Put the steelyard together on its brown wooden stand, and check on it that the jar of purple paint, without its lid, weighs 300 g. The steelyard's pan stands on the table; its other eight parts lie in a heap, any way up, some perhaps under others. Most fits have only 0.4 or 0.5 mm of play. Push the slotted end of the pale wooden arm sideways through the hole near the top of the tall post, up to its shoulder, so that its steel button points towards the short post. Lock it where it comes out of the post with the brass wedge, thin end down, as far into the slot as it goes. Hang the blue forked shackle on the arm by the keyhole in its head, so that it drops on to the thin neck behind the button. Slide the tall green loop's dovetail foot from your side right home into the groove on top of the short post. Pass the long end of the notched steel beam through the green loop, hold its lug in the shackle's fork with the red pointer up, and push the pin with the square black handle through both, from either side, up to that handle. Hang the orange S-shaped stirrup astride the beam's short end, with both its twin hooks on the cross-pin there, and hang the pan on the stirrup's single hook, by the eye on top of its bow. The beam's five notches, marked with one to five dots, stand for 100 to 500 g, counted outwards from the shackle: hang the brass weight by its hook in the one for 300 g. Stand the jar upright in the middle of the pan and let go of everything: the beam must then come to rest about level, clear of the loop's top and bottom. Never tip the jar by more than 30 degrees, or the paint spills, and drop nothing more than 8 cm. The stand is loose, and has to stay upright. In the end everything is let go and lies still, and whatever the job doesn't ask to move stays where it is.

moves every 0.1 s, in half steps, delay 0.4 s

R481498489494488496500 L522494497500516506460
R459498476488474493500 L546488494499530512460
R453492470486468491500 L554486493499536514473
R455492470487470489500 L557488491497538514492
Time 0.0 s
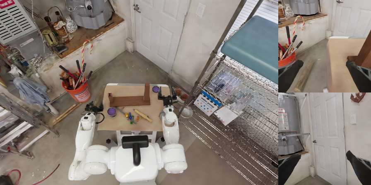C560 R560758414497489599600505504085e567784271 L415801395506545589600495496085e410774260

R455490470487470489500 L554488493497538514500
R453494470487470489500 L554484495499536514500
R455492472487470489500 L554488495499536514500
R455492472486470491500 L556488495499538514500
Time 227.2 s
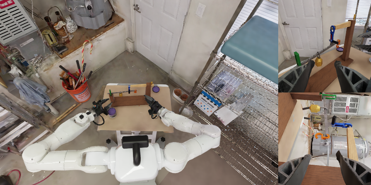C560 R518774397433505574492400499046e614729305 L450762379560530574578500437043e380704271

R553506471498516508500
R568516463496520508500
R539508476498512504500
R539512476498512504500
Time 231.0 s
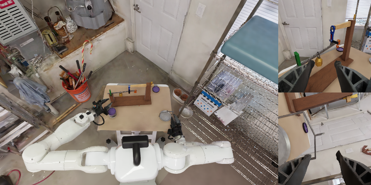C560 R575792365485500599521402503046e621724284 L450762379560530574578500437043e380704271

R493506528
R493504526
R493504520
R493500516
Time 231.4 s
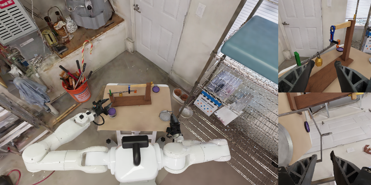C560 R574796369486500599522402503024e620728287 L450762379560530574578500437043e380704271

R493498516
R495498518
R495498518
R495498516
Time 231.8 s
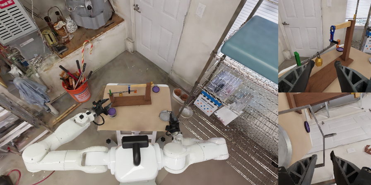C560 R574797373486500599522402503024e619730289 L450762379560530574578500437043e380704271

R494498510
R494498506e498508494
R496498502e500508494
hold
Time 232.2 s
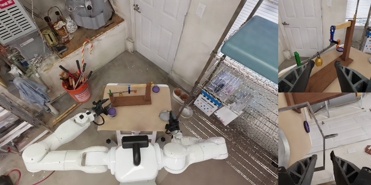C560 R573797376486500599522402503024e619731290 L450762379560530574578500437043e380704271

hold
hold
hold
hold
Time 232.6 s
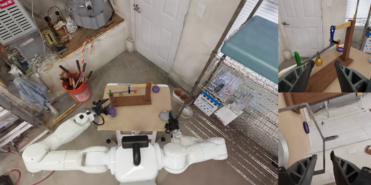C560 R573797377486500599522403503024e619731290 L450762379560530574578500437043e380704271

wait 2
R500500500500502500477
R500500500500502500477
R498502500500500500489
hold
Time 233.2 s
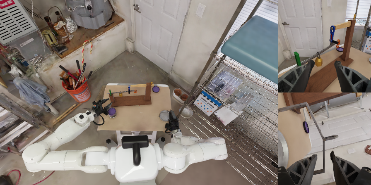C560 R573797377486500599522402503024e619731290 L450762379560530574578500437043e380704271

hold
hold
hold
hold
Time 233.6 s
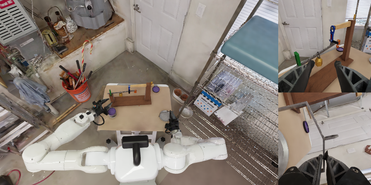C560 R573797377487499599522402502003e619731289 L450762379560530574578500437043e380704271

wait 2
R492474502
R484450501
R458454506
R435476509
R424488508500500502498
R427488512
R427488518502502502498
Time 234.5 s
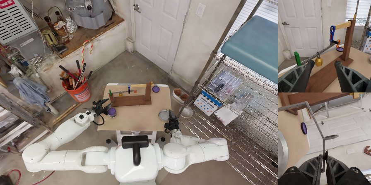C560 R570792377487500599521402503003e619730289 L450762379560530574578500437043e380704271

R427488522
R427488526
R431488529e473544525
R432490531e469544525
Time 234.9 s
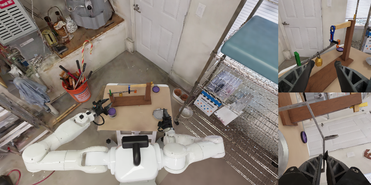C560 R557790379488500599521402503003e617735294 L450762379560530574578500437043e380704271

R438492533500502502498
R438492537
R438488541
R440490543
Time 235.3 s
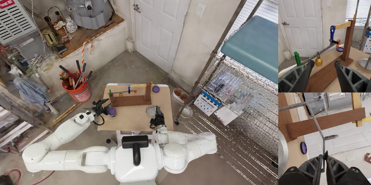C560 R542789384488500599521402502003e611743300 L450762379560530574578500437043e380704271

R442492545502502500498
R442492547
R444492549
R451490552500502500498
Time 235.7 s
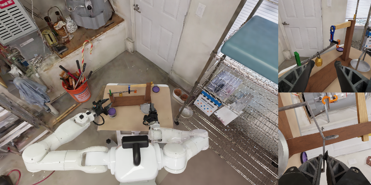C560 R531788390489500599522402503003e604749306 L450762379560530574578500437043e380704271

R460490546
R477492527
R489496527
R490498532
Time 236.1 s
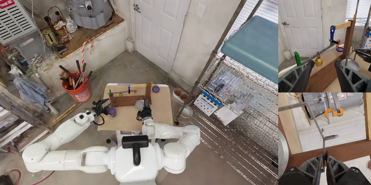C560 R518787400490500599522402502003e594755315 L450762379560530574578500437043e380704271

R490494534
R493496524
R497496520
R497496518
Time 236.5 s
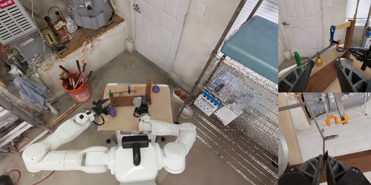C560 R513787407491500600521402502003e588756319 L450762379560530574578500437043e380704271

R497496518
R497496518
R497496518
R499496518
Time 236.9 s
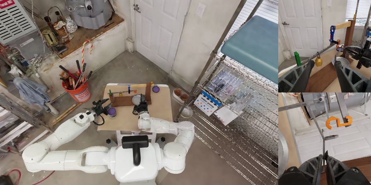C560 R511787411491500600521402502003e586755321 L450762379560530574578500437043e380704271

R499498512e493488514
R500498506e495490512
R498496502
R498496500
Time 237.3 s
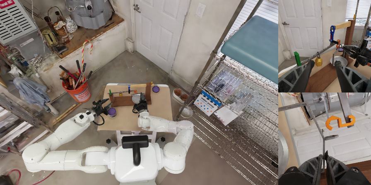C560 R511787414491500600521402502003e585755323 L450762379560530574578500437043e380704271

R498496500
R498496502
hold
hold
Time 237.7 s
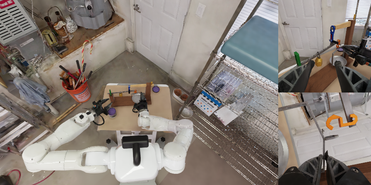C560 R511787415491500600521402502003e584754324 L450762379560530574578500437043e380704271

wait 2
R498500498
R496500496
R490500496
R486500495
R484500497
R488500499
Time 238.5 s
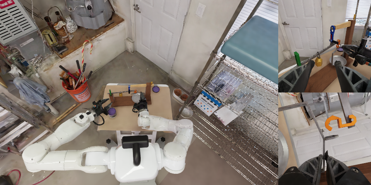C560 R511786415491500600521402502003e584754324 L450762379560530574578500437043e380704271

R488502499
R488502499
R492502500
Re494494508
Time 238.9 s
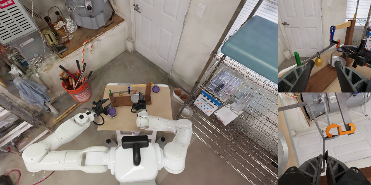C560 R508786415490500600522402502003e582754325 L450762379560530574578500437043e380704271

Re498492508
R500502500
R500508500
R502510500
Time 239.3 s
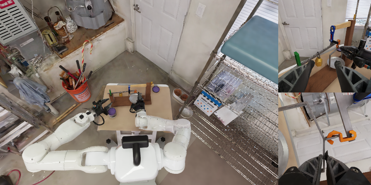C560 R506786414490500600522402502003e580755325 L450762379560530574578500437043e380704271

R502512500
R500508498
R500504498
hold
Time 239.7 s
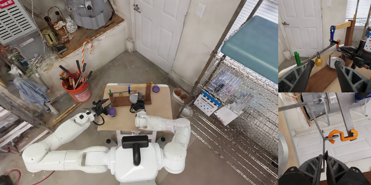C560 R506787415491500600522402502003e580754326 L450762379560530574578500437043e380704271

hold
hold
R500502500500500500514
R500502500500500500513
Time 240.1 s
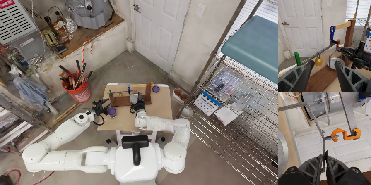C560 R506788415491500600522402502003e580755326 L450762379560530574578500437043e380704271

R500502500500500500510
hold
hold
hold
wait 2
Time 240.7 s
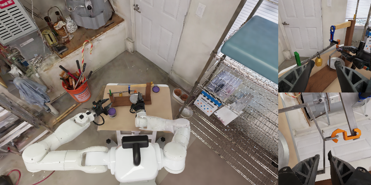C560 R506788415491500600522402502014e580755326 L450762379560530574578500437043e380704271

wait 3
R503500484 L477498481500500500540
R504500468 L454496462500500500540
R506500460 L440500453498500502528
R508498460498500502500 L442508451498498500509
R510496458496500506500 L442514453
R510496460496500506500 L446518453498496500500
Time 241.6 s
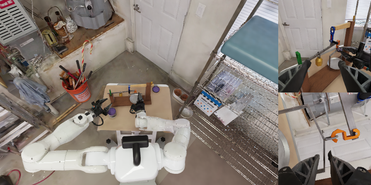C560 R506788413491499600522402501015e580755325 L447761377560529575578500437066e381699271

R516490469491496512500 L460540464500486500500
R523484479487494519500 L475562473502480500500
R525480485487494519500e544462494 L493568470498482498500
R521478487487494519500e542460496 L507568482498480498500
